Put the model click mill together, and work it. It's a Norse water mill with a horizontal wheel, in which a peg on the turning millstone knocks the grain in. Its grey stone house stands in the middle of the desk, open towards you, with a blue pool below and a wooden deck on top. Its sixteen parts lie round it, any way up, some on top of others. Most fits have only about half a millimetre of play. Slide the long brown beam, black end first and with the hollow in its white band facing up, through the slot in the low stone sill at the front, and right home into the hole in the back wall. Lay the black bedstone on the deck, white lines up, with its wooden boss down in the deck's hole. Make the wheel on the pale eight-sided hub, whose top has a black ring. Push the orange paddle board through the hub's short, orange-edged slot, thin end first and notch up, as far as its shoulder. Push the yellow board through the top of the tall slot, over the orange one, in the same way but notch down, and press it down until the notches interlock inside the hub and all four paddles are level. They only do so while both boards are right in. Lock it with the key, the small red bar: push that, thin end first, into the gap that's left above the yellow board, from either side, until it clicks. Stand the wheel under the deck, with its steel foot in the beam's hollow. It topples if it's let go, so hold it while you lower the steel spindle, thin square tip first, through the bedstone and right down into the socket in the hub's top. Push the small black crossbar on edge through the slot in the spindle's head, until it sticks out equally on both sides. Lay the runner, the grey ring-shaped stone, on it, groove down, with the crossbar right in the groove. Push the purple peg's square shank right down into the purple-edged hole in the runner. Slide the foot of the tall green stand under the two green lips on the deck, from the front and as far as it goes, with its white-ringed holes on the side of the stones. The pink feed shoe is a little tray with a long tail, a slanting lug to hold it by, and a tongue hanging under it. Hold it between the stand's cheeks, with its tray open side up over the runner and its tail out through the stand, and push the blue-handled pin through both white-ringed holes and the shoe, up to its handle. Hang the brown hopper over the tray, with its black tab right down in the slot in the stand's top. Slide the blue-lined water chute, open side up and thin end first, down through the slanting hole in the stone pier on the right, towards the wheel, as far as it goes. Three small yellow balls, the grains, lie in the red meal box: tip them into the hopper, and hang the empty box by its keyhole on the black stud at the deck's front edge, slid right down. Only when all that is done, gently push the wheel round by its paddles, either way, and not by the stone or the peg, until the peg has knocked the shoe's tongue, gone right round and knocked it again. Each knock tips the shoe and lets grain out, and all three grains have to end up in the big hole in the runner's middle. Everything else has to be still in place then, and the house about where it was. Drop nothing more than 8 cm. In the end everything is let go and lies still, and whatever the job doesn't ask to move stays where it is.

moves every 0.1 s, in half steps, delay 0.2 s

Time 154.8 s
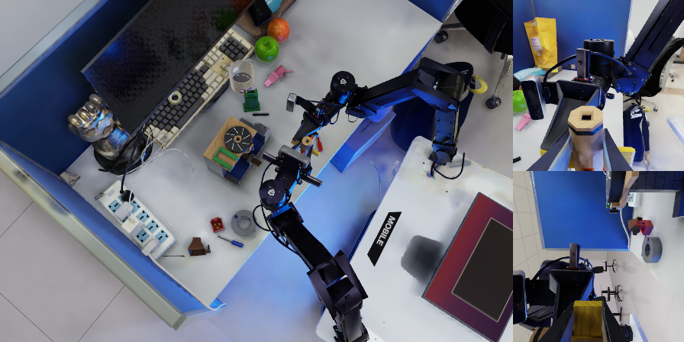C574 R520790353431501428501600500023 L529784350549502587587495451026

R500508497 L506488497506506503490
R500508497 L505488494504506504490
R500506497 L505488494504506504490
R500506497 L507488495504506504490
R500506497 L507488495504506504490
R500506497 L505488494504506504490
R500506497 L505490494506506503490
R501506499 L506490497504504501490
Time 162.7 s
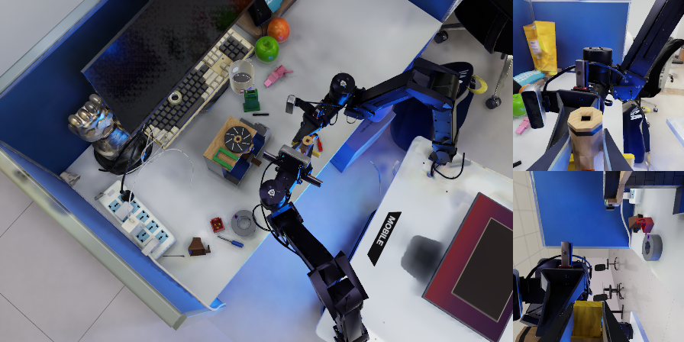C574 R520791353432499427500600499024 L529782350549501587587496451026

R501528501497502489490 L506452497519504512490
R501526501497502489490 L504464496515504511490
R500520503497502492490 L504474496512504508490
R500518503497502492490 L503480497510504507490
R500516503498502493490 L503484497509504505490
R500514503498502493490 L503490497506504505490
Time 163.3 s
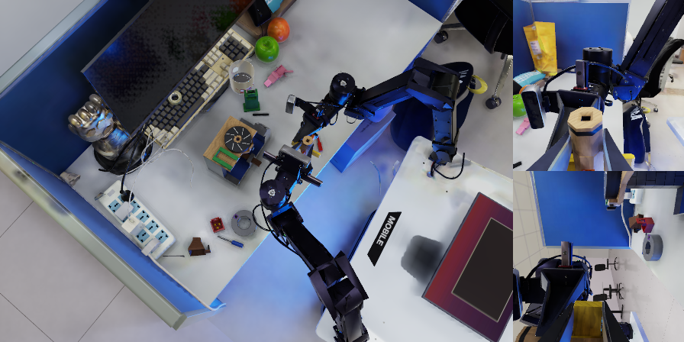C574 R520791352432499427500600499024 L529782350549501587587497451026

R500510503497502494490 L503494497503502503490
R499508501498502496490 L503500497
R499504501 L501506499500502500490
R499504501 L500504497
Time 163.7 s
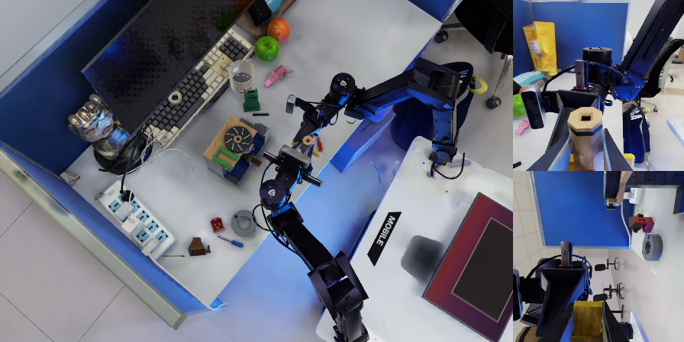C574 R520791352432499427500600499024 L529782350550501587587497450026

R497506503 L500504497
R497506503 L500504497
R497504503 L500504497
R499504501 L501504499
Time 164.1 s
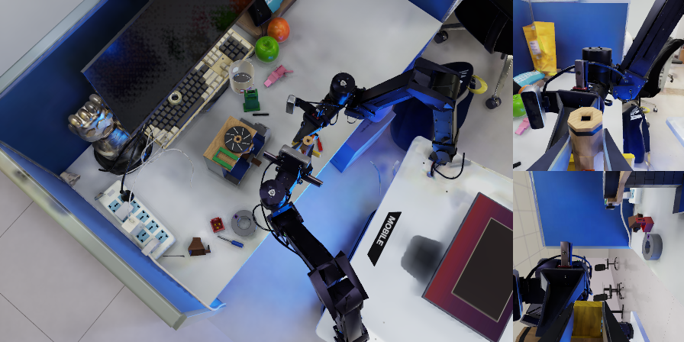C574 R520791352432499427500600499024 L529782350550501587587497450026

R499504501 L501504499
R497504503
R497502503
hold
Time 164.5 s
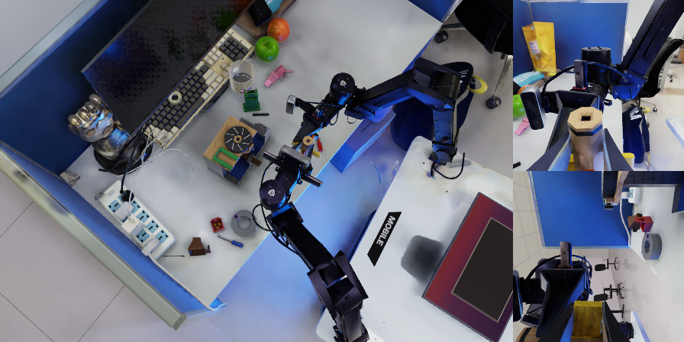C574 R520792352432500427501600498024 L529782350550501587587497450026

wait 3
R500502500
R503502497500500500490
R503500497500500500514
R501500499501500501510
R500498500501500501505
R493494510502504504500 L507502498
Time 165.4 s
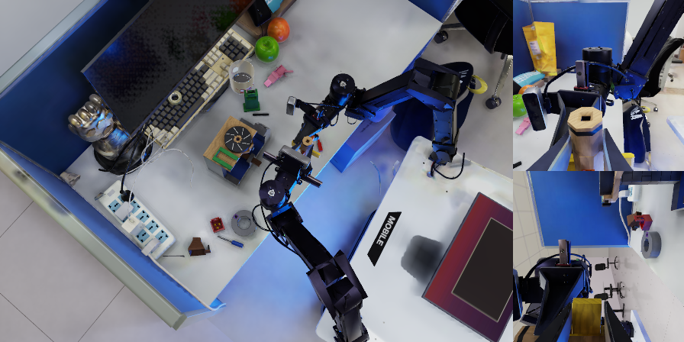C574 R521792351433500426502600498030 L529782350549501587587498451026

R493494510502504504500 L507502498
R495496509502504504500 L507502498
R508496526500506503500 L506502497
R523496543501506501500 L506502497
R531496552 L504502496
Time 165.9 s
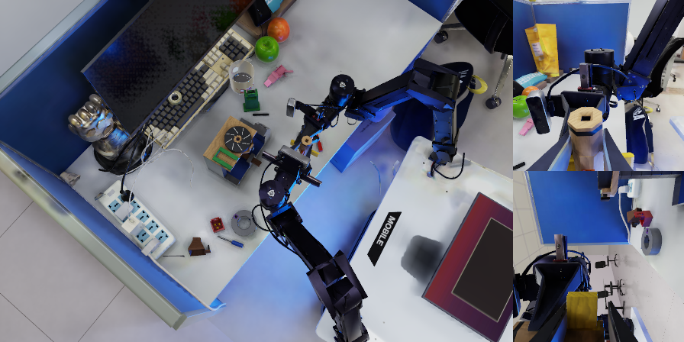C574 R522792351434500425502600498033 L529782350549501587587498451026

R530496554500508500500 L503502497
R510496539499510501500 L499502486499500499490
R495494523500510503500 L495500476499494499490
R487494518500510500500 L492500474499492499490
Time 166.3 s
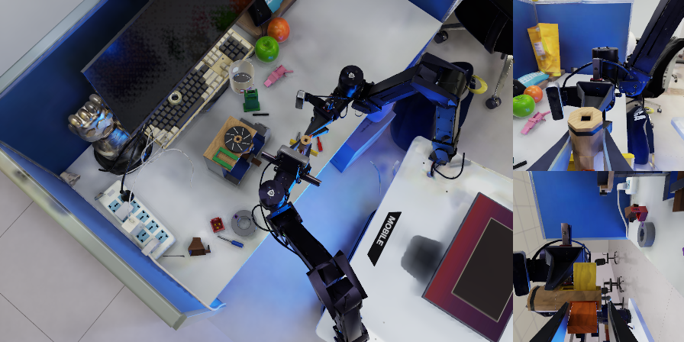C574 R529792357436500424502600498033 L528782350548501588588498452026

R485496519500512500500 L495504479500494500490
R485496519501512501500 L498508482499496499490
R485494519500514503500 L501510484499496499490
R488494516500510503500 L501506484499496499490
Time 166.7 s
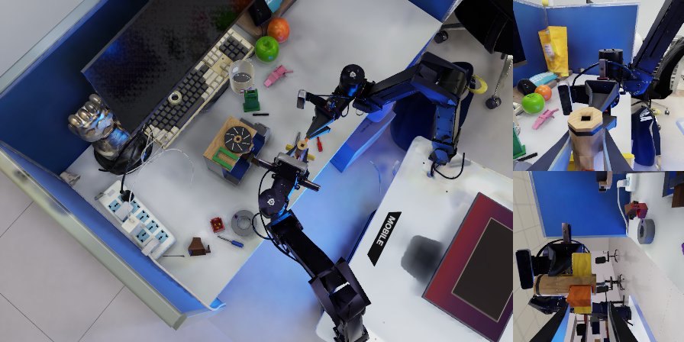C574 R530793358436500423503600498033 L525781346542500591591499458026

R492496509500506500500 L499506486499496499490
R495500506 L499508486497496497490
L501510487497496497490
L501510487497496497490
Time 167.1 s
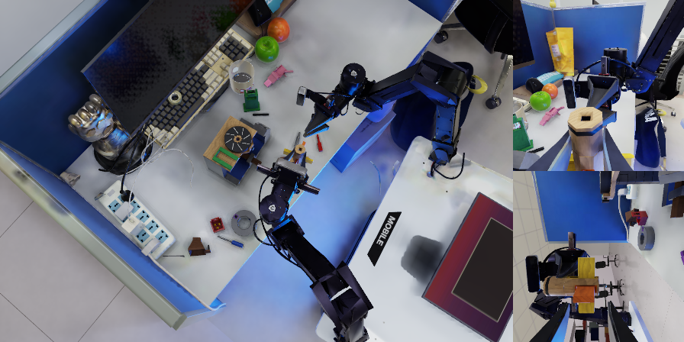C574 R528792359433500425502600498033 L524781344538500593593500462026

L499510486497496497490
L501508487
L502508489500498497490
L504510487498498496490
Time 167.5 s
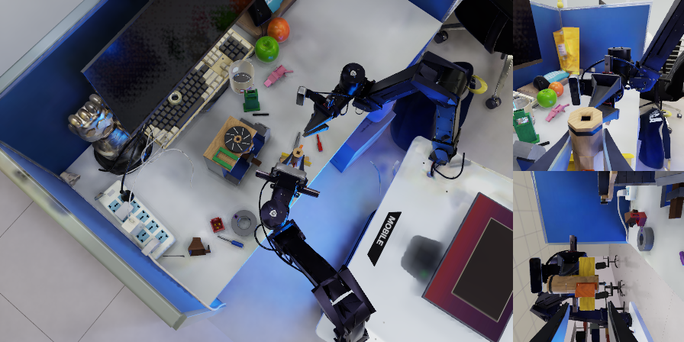C574 R528792360433500426502600498033 L522781342534500594594500466026

L502508486497496497490
R512510505508508494500 L498506485499494499490
R522522509516514485500 L498510485499492499490
R521532503523518478500 L496512483497492497490
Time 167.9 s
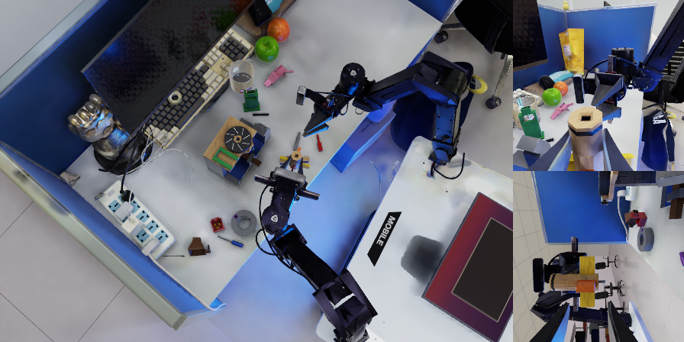C574 R528792360432501426503600499033 L521781339530499595595500470026

R518540495526518472500 L499508483497494497490
R517540491524518471500 L498508485499494499490
R515536492524518471500 L499508486499494499490
R514534494524520471500 L499510486497494497490
